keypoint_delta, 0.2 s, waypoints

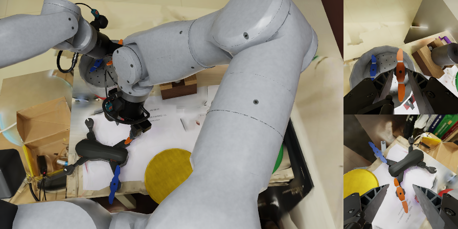R -181 785 339, -32 92 -23, -66 -4 75, 55. L -214 754 550, 26 91 31, 93 -15 -35, 31. Camera 876, -6 90 43, 100 7 0

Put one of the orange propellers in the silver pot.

R504508528533497496515502458 L500502500487502503510498495
